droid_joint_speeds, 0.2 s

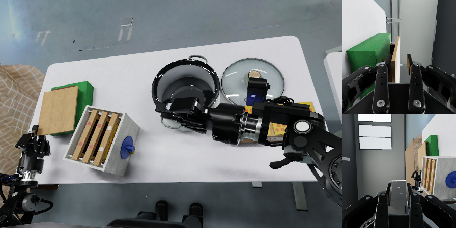R joints 48 -62 24 100 -22 41 17, 336 -92 338, 22 97 -12, -1 -12 -99, 30. L joints 18 10 -93 -67 63 -9 -34, 351 460 97, 98 21 -4, 4 1 100, 33. Camera 166 -195 726, 38 20 -90, 10 -98 -18

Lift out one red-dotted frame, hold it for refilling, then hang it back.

[0.00, 0.00, 0.00, 0.00, 0.00, 0.00, 0.00, 0.66, 0.45, -0.03, 0.00, -0.33, 0.01, 0.01, -0.15, 0.62]
